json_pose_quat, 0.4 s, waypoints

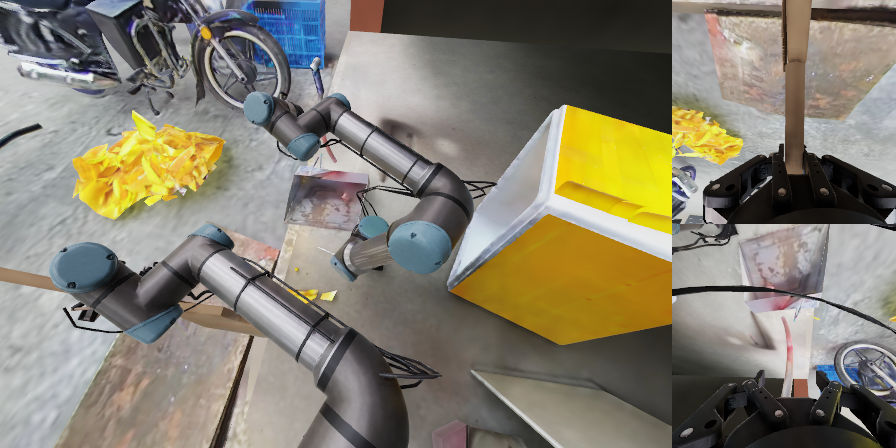R 278 -490 674, -18 -76 -63, 98 -17 -7, 83. L 637 164 622, 57 -2 -82, -5 100 -6, 27. Camera 63 264 1239, 8 -53 -85, -99 -16 0
{"right": {"position": [0.278, -0.490, 0.674], "rotation": [0.254, 0.682, 0.590, -0.349], "gripper": 0.083}, "left": {"position": [0.637, 0.164, 0.622], "rotation": [0.298, -0.031, 0.954, -0.020], "gripper": 0.027}}

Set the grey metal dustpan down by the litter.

{"right": {"position": [0.255, -0.393, 0.740], "rotation": [0.199, 0.678, 0.656, -0.266], "gripper": 0.087}, "left": {"position": [0.637, 0.165, 0.622], "rotation": [0.296, -0.030, 0.955, -0.021], "gripper": 0.000}}
